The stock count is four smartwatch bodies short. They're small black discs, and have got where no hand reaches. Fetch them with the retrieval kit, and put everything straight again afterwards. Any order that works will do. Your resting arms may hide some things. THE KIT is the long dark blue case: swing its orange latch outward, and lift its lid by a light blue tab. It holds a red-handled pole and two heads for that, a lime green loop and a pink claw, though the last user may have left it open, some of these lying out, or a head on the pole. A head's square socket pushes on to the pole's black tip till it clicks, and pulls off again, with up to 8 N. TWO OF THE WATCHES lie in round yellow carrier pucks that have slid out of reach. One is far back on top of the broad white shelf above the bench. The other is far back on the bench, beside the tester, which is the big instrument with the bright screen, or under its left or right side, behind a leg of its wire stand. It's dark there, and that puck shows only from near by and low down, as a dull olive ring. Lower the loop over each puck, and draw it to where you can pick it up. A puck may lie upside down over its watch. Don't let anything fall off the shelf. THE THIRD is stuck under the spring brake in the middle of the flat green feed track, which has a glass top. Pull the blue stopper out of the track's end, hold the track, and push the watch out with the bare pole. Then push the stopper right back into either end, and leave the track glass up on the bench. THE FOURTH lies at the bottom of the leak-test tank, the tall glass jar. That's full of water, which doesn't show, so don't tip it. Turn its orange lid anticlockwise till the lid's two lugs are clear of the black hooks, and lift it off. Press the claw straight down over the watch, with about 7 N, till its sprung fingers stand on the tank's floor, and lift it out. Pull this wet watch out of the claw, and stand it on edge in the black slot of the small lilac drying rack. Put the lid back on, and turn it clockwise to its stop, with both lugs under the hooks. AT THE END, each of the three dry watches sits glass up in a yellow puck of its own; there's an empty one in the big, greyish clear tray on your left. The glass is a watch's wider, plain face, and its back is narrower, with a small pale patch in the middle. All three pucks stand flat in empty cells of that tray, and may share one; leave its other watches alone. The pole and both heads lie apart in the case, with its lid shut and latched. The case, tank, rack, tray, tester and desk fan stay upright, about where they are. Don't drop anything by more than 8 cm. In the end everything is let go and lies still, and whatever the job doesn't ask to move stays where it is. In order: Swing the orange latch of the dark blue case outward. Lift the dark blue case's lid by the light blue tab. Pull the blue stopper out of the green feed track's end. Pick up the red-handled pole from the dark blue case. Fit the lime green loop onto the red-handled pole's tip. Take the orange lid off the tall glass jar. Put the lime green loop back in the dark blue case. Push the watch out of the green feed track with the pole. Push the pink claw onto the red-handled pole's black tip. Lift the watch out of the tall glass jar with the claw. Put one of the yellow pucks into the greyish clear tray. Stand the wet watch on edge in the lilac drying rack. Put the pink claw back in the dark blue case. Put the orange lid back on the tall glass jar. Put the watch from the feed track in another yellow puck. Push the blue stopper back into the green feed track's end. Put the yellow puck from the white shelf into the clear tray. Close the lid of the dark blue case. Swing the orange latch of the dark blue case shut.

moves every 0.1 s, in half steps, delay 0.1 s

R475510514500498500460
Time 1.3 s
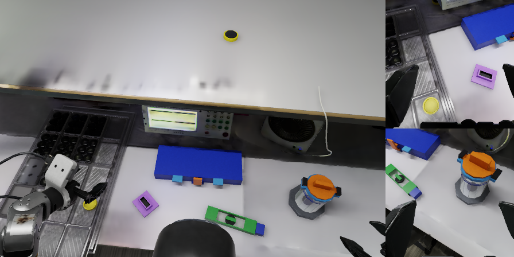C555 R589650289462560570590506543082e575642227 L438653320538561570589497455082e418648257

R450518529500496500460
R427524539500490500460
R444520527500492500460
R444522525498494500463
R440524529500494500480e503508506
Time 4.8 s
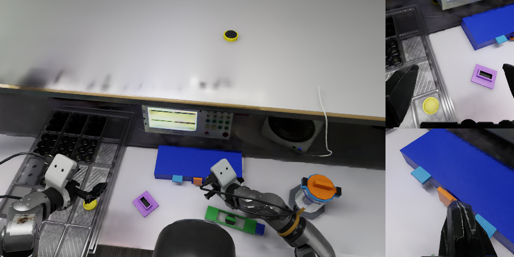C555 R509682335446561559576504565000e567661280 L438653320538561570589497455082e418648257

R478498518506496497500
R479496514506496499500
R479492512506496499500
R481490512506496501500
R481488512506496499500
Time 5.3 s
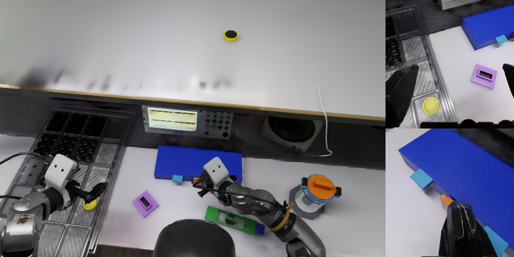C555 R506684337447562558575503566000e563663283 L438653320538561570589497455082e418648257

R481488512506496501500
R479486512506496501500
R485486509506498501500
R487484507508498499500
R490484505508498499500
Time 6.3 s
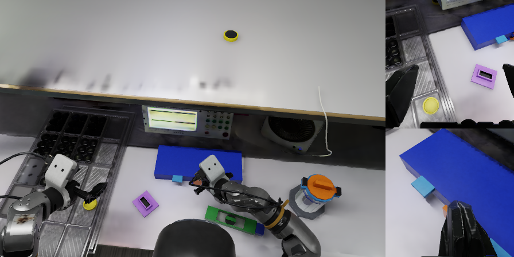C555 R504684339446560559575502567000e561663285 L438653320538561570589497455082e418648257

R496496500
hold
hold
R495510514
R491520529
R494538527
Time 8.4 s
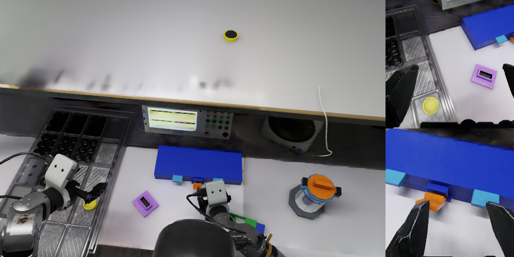C555 R513688331488549587599500513056e554680269 L438653320538561570589497455082e418648257

R534500499506540499500
R516506497502518498500
R503508494
R497508494
R495510492
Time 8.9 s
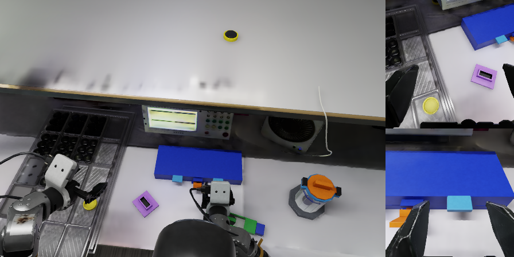C555 R518687332504545589600501496056e549683267 L438653320538561570589497455082e418648257

R495510492
R497508494
R500504498
hold
hold
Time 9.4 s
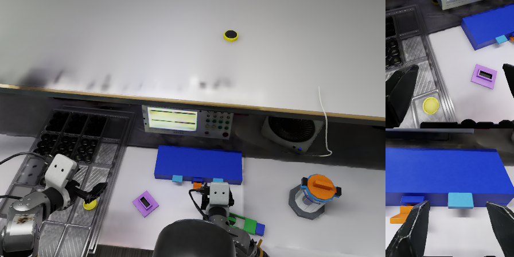C555 R517688331504546589600500496056e549683266 L438653320538561570589497455082e418648257

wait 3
R501512510500500500489
R504520518500500502489
R506522524500502500493
R505512516
R505508516
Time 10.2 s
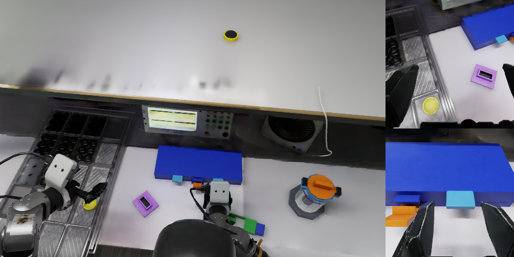C555 R518693333505547588600499495046e550683266 L438653320538561570589497455082e418648257

R503504516
R503504516
R503502516
R503500516
R503500516
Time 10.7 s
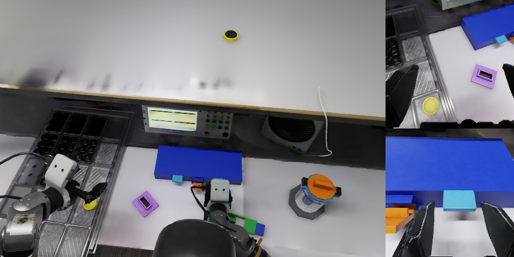C555 R519695335504548588600499495046e550683267 L438653320538561570589497455082e418648257

R503500514
R503498512
R503494510
R503492508
R501490506504502502484
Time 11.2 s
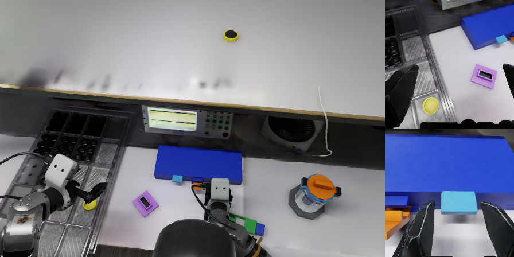C555 R519696337504548588600499495046e549683267 L438653320538561570589497455082e418648257

R501490506504502502484
R503490506504502502491
R500492504
R500494504
R500494504
R500492504
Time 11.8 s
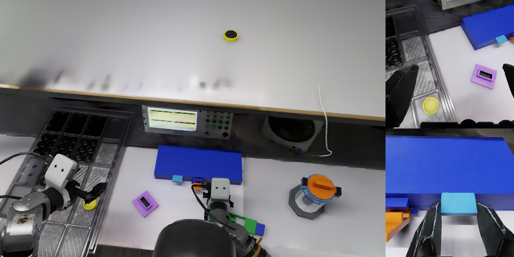C555 R519696337505547588600500495032e549683267 L438653320538561570589497455082e418648257

R500494504
R500494504
R500494504
R500496502
R500496502
R500496502
hold
R501472508508500499500
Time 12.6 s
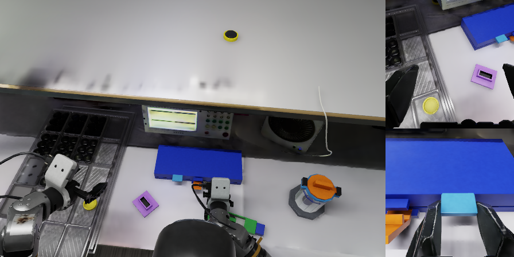C555 R519695337505546589600500494032e549682268 L438653320538561570589497455082e418648257

R501446514516500499500
R500428524520498498500
R502430528518498496500
R503438534512498497500
R502444540506498497500
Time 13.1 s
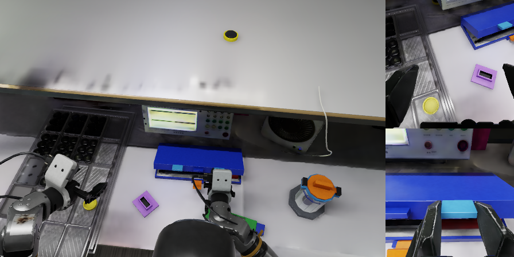C555 R520681343505533594600500495032e549680273 L438653320538561570589497455082e418648257

R502454548
R505464554494500499500
R505476560488500501500
R508486564484500499500
R508496564480498500500
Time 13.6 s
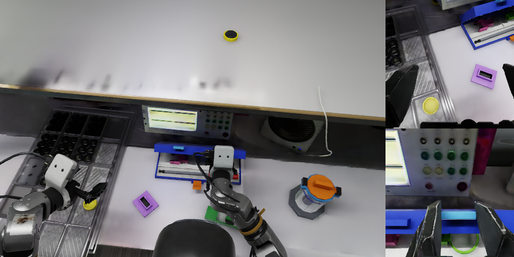C555 R521670356506533594600500494032e546673284 L438653320538561570589497455082e418648257

R507506558478498500500
R506512542480498502500
R503516534482500502500
R504520528484500499500
R504520526484500499500
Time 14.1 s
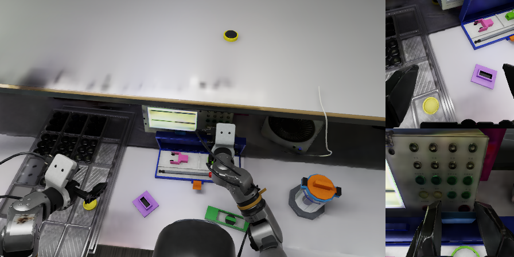C555 R522668367506541591600501493032e543665292 L438653320538561570589497455082e418648257

R504520518486498499500
R503522514488498499500
R503522512488498499500
R503520510488498497500
R503522508488498497500
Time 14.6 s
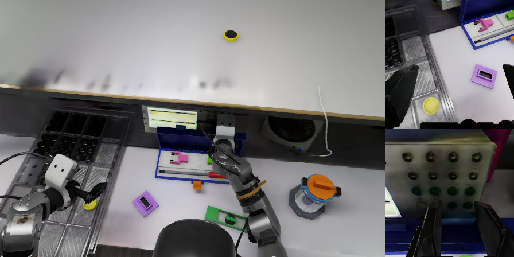C555 R522668371505545589600502494032e541661295 L438653320538561570589497455082e418648257

R503520508490498497500
R503520508490498497500
R503520506490498497500
R502520500492500497500
R502518496492500497500
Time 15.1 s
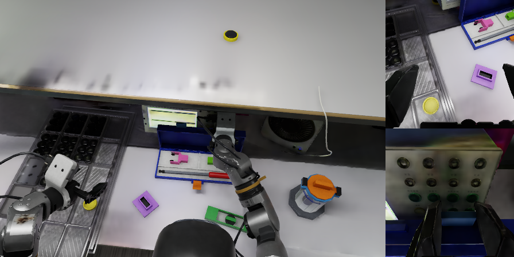C555 R522669374505547588600502494032e540659296 L438653320538561570589497455082e418648257

R501518494494498497513
R499518494492498499513
R500512496494498499509
R500506498
hold
